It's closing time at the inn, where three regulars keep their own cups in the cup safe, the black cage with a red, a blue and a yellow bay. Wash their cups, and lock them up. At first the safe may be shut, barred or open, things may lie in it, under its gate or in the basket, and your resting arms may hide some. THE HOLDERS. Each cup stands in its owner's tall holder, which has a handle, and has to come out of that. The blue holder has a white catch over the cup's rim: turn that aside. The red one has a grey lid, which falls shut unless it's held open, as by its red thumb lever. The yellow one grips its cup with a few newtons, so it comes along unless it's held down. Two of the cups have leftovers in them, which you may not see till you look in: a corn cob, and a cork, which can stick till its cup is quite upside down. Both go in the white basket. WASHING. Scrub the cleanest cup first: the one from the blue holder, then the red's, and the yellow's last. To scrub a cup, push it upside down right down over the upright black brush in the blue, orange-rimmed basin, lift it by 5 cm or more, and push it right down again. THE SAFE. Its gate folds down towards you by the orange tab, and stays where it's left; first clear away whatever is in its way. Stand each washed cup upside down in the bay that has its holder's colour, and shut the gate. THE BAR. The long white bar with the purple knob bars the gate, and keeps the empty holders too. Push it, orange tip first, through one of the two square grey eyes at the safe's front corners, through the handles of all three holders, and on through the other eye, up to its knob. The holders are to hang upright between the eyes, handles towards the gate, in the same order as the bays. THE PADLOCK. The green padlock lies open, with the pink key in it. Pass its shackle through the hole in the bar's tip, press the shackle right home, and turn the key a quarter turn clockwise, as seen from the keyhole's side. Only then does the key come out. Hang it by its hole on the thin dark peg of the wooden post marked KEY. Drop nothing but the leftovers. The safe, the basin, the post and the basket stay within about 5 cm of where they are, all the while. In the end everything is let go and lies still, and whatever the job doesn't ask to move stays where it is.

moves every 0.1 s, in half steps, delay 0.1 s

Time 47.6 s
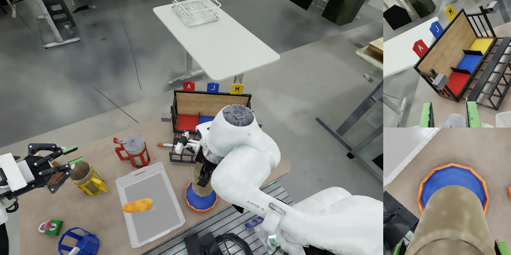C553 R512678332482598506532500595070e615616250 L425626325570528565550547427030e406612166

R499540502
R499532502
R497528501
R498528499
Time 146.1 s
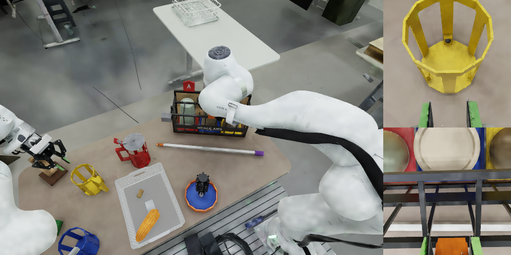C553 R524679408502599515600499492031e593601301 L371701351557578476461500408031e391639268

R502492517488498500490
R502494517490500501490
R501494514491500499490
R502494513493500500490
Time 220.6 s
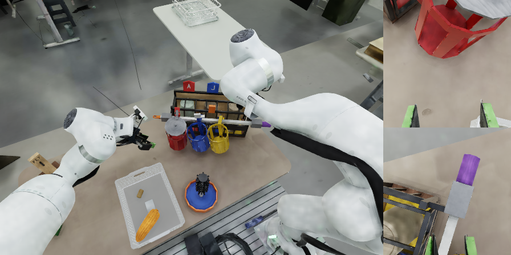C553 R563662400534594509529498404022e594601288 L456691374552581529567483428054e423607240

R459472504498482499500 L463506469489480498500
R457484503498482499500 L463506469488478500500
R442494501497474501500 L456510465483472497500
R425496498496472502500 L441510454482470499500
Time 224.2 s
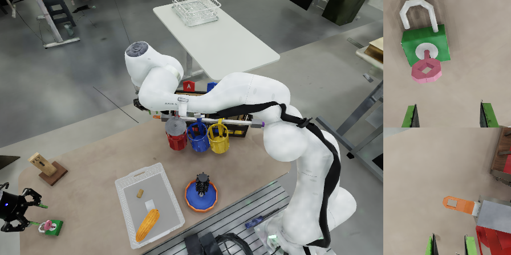C553 R460675405497598517598499519022e569623342 L362705302534594500514495599054e413600216

L485502489493492500500
L490502490496494500500
L488502488496494500500
L487502490496494500500
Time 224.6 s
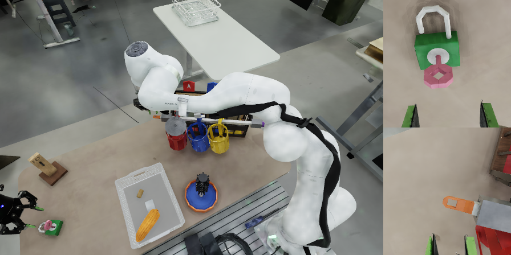C553 R460675405498598517598499519022e568623342 L360705300534594499509497600054e413601217

L486502487496494500500
L489502491496496500500
L494500494
hold
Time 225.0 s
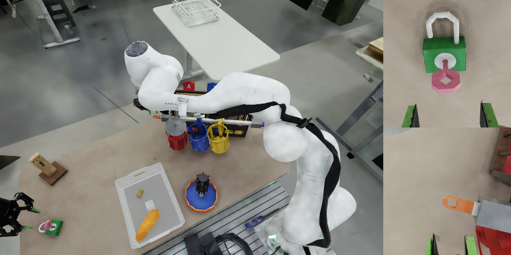C553 R460675405498598518598499519022e568623342 L359705299534594499506499600054e412601217

hold
hold
hold
hold
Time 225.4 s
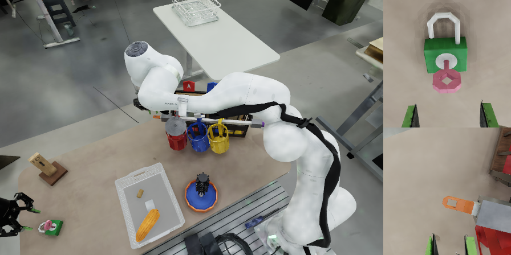C553 R460675405498598518598499519022e568623342 L358705299534594498506500600054e412601217

hold
L501510498
L504518498
L508536498500498500500
L512546500
L515552502
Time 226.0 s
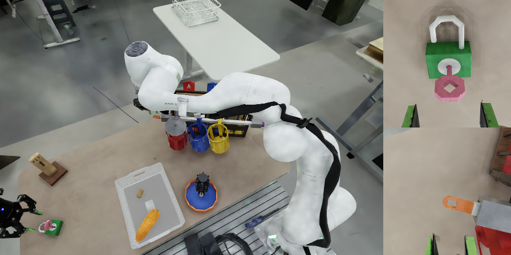C553 R460675405498598518598499519022e568623342 L360712298534594497505501600054e411601218

L515552502502498501500
L513540501
L512528500
L506512501
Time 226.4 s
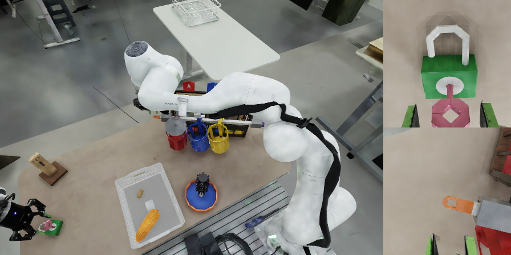C553 R460675405498598518598499519022e568623342 L363720298534594498505501600054e411601220

L503508502
L501504503500500500460
L502502501500500500460
L501500503502500501460
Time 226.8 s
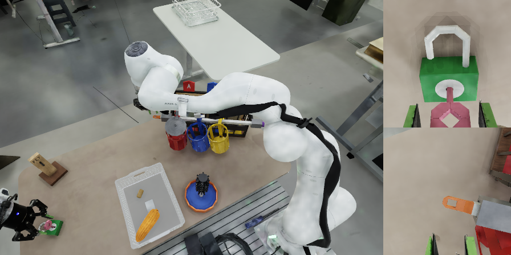C553 R460675405498598518598499519022e568623342 L363721298534594497505501600043e411601220

L500500500503500499460
L500500500501500498466
L501500498500500500468
L500490500500500500468
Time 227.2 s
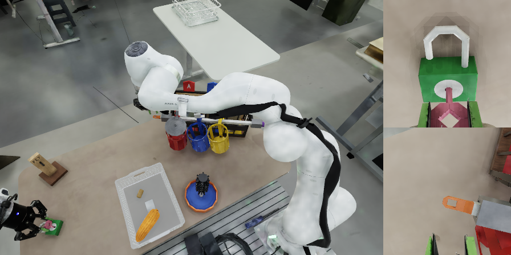C553 R460675405498598518598499519022e568623342 L363721298534594498505500600032e411601220

L500480500500500500468
L500458500
L499444497
L499450497
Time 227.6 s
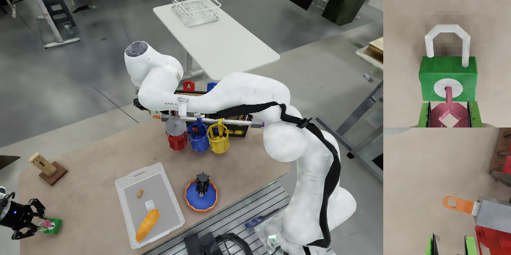C553 R460675405498598518598499519022e568623342 L363714299534594498505500600032e412601218

L499468497
L498490499
L498496499
hold
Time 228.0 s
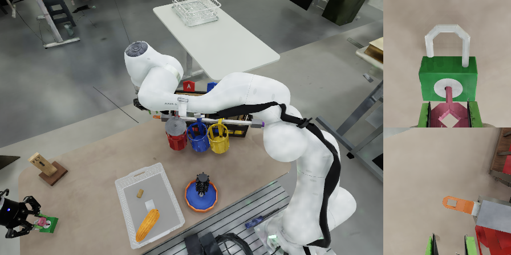C553 R460675405498598518598499519022e568623342 L363710298534594498505500600032e413600216

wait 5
L505500507504504500490
L510498515509508501490
L523498532518514501490
L533498542524520502490
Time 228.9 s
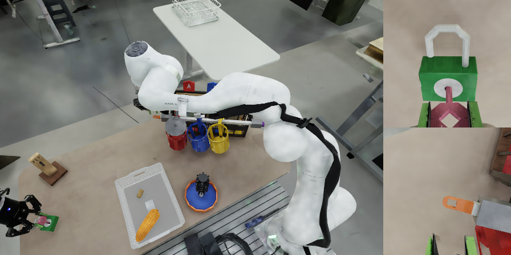C553 R460675405498598518598499519022e568623342 L364709300534594500510496599032e414600215

L539498548529524503490
L538496550529526503490
L536496549529526503490
L536498549529524503490
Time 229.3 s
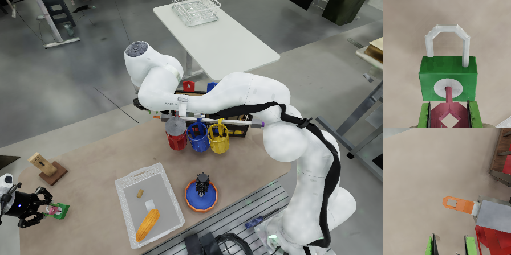C553 R460675405498598518598499519022e568623342 L372708312533593514531475592032e416600213

L538498550530524501490
L538498550530526501490
L537496552527526502490
L535496551527524502490
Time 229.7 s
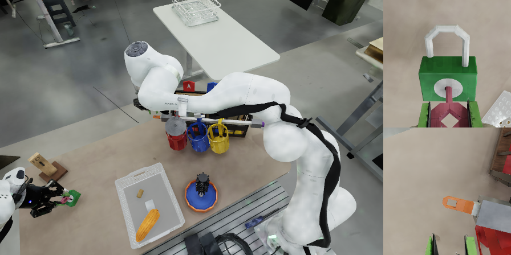C553 R460675405498598518598499519022e568623342 L379707320535590525546460579032e417600213

L535498551529524503490
L535498551530524501490
L537498552530524501490
L534496552529526503490
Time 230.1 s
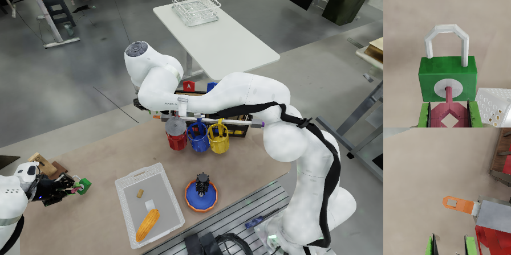C553 R460675405498598518598499519022e568623342 L387706331540585536560447559032e417600215

L534496552529526503490
L534496552527524502490
L534498552530524501490
L534496552530524501490
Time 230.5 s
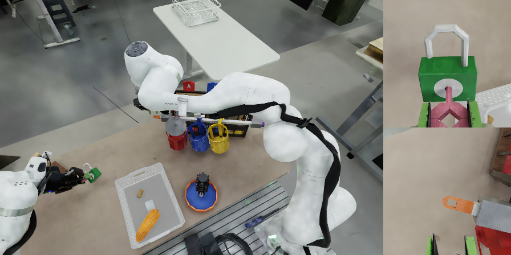C553 R460675405498598518598499519022e568623342 L395705341546577544571438534032e416601220

L535496551528524500490
L535496551527526502490
L536496553529526503490
L534496552529524503490
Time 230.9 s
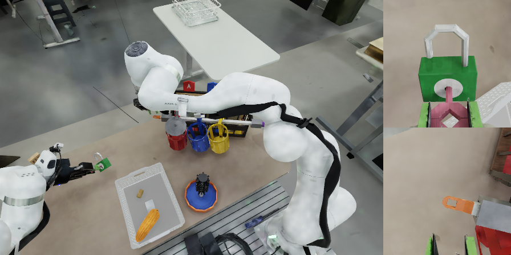C553 R460675405498598518598499519022e568623342 L402704351554568549576435506032e415602227

L535496551528524500490
L535494551528524500490
L534496552529526503490
L534496552529526503490
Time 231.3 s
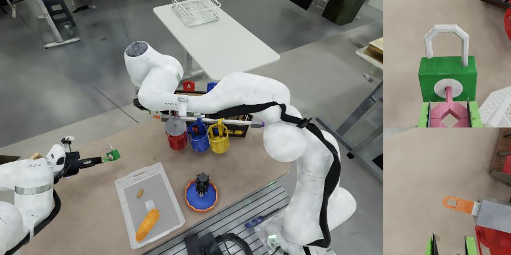C553 R460675405498598518598499519022e568623342 L410703361563559550576438478032e413605235

L535496551527524502490
L534496550528524500490
L535494551528524500490
L533494551527526502490
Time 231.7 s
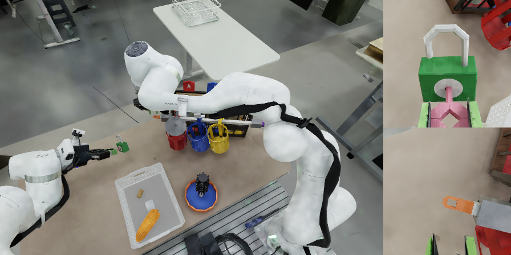C553 R460675405498598518598499519022e568623342 L418701371572550548570447452032e411610244

L533496551527526502490
L534494550527526502490
L533496551528524500490
L533496551528524500490
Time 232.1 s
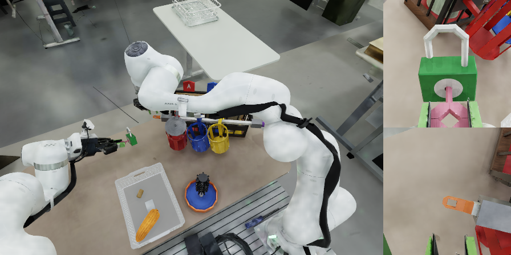C553 R460675405498598518598499519022e568623342 L426700381580542543559460429032e408617254

L535496551528524500490
L535496551527526502490
L532494549526526503490
L526496543522522501490
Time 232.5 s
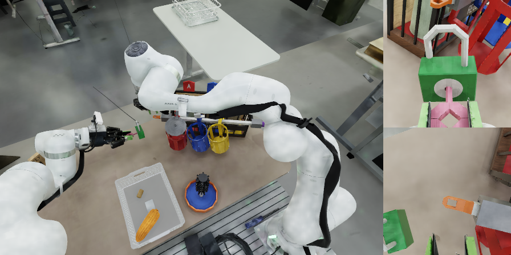C553 R460675405498598518598499519022e568623342 L434699391587535534544477413032e406625263

L519498532516514500490
L516500523513512501490
L515498522511512502490
L515498522509510501490
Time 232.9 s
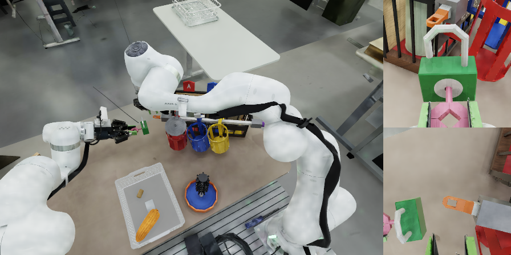C553 R460675405498598518598499519022e568623342 L438698398591532527532490406032e405634270

L511500518509508501490
L509500512507506500490
L506500510
L506502510504504500490
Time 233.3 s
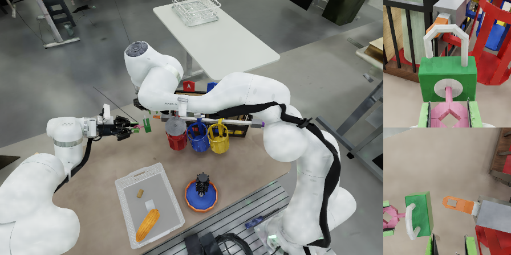C553 R460675405498598518598499519022e568623342 L440698401592531525528494404032e404639274

L509500512506506501490
L510498515507506500490
L506502510
hold
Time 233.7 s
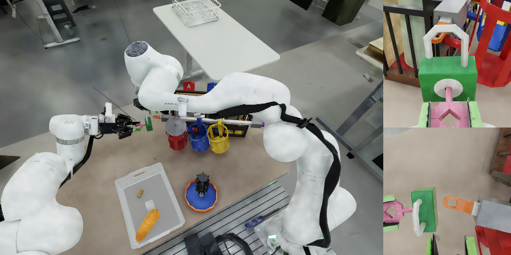C553 R460675405498598518598499519022e568623342 L442698403592531523524498403032e404642275

hold
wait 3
L503498499502502501490
L507496500
L516494500502504501490
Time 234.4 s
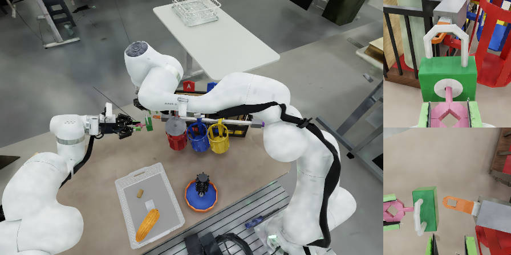C553 R460675405498598518598499519022e568623342 L442698403593530522524499403032e404643276

L522494501
L523496504502504501490
L520500505
L513502505
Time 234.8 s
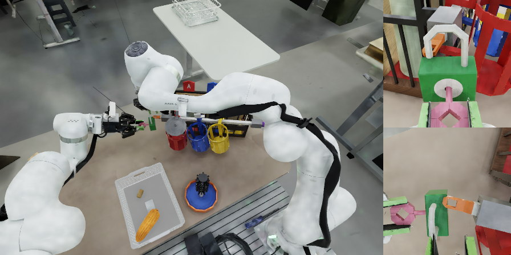C553 R460675405498598518598499519022e568623342 L446697403593530521522500402032e406643276

L511502504
L513500505
L516500505
L511502504
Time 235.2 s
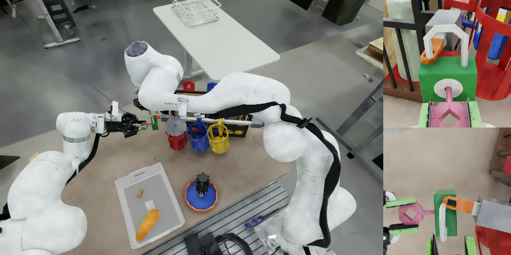C553 R460675405498598518598499519022e568623342 L449697403593531520521500402032e407643276

L507500504
L507500504
L507500504
L505500503
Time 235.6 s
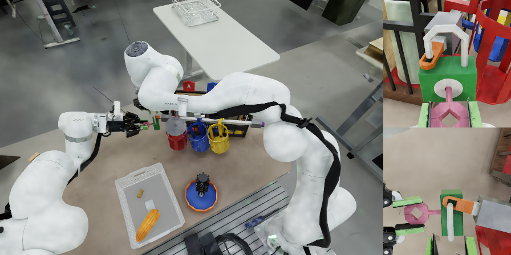C553 R460675405498598518598499519022e568623342 L451697404593531520521500402032e407643277

L501500503
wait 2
L499500502
L498500503
L498500503
hold
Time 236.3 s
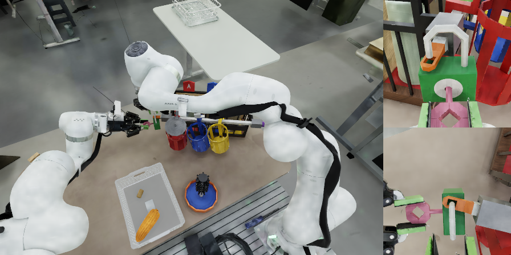C553 R460675405498598518598499519022e568623342 L451697404593531521522500402032e407643277

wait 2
L500502500
L500504500
L500508500
L500512500
L499510502
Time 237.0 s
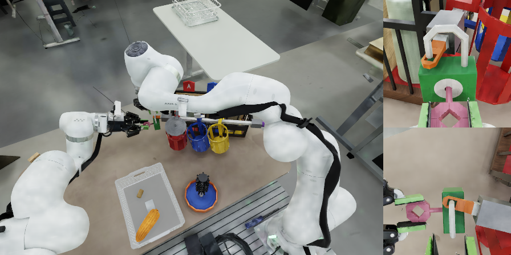C553 R460675405498598518598499519022e568623342 L451698404593531520521500402032e407644277

L499508502
hold
hold
hold
